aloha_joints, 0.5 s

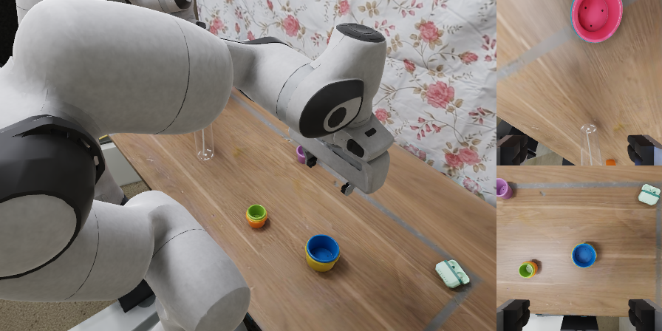R joints 0 -39 -1 -159 0 119 45, 323 -252 304, -1 1 -100, 0 -100 -1, 78. L joints 18 18 12 -120 -20 105 28, 431 436 165, -29 -48 -83, 85 -52 1, 78. Camera -117 -556 837, 45 55 -70, 78 -63 0
[0.319, 0.314, 0.204, -2.089, -0.352, 1.837, 0.494, 1.00, 0.005, -0.686, -0.017, -2.777, -0.005, 2.075, 0.782, 1.00]

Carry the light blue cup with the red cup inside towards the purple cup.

[0.492, 0.669, 0.204, -1.734, -0.611, 1.624, 0.391, 1.00, 0.005, -0.686, -0.017, -2.777, -0.005, 2.075, 0.782, 1.00]
